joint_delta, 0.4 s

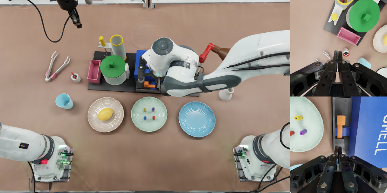R joints 29 15 29 -119 -18 134 -15, 325 -33 152, 9 -1 -100, 99 -6 9, 0. L joints -13 0 -9 -107 -1 106 47, 521 335 344, -3 -1 -100, -92 -39 3, 0. Camera -81 26 1034, 34 1 -94, 0 -100 -1

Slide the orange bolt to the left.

R547613458562425541562501 L468518468459516572617501
